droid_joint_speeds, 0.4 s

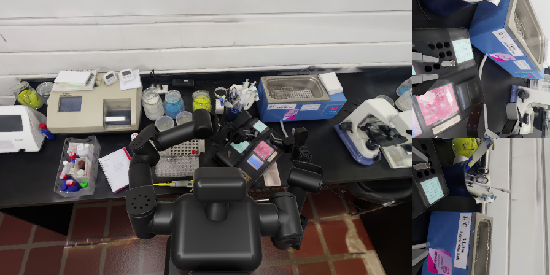R joints 0 -12 -27 -146 -4 69 40, 457 -325 189, 92 26 -27, 28 -96 1, 107. L joints -72 17 -67 -102 88 56 25, 447 -174 164, 37 -70 -61, -89 -46 -1, 19. Camera -180 44 1131, 53 -1 -85, 1 -100 2

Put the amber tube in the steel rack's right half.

[0.00, 0.00, 0.00, 0.00, 0.00, 0.00, 0.00, 0.00, 0.21, 0.67, 0.08, -0.77, 0.05, -0.01, -0.13, 0.82]
